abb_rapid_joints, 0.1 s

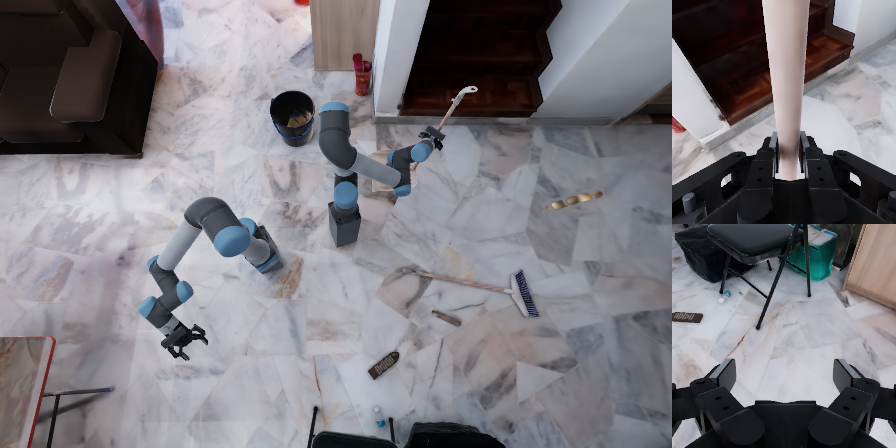R joints -253 -84 122 -124 -40 -95, 440 -579 625, 72 27 -64, 35 -94 0, 85. L joints -111 -98 137 -164 -47 -39, -124 761 685, -48 63 -61, 83 56 -8, 16. Camera 603 -21 2149, -30 11 -95, 34 94 0
T_ROB_R: MoveAbsJ [-252.5,-84.3,121.8,-124.1,-40.0,-94.7], vmax, fine, tool0;
T_ROB_R: g_MoveTo 84.7;
T_ROB_L: MoveAbsJ [-111.4,-97.9,137.3,-163.6,-47.0,-39.5], vmax, fine, tool0;
T_ROB_L: g_MoveTo 16.4;

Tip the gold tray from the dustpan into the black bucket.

T_ROB_R: g_MoveTo 84.8;
T_ROB_L: MoveAbsJ [-97.9,-100.8,135.1,-158.0,-45.7,-41.6], vmax, fine, tool0;
T_ROB_L: g_MoveTo 0.0;
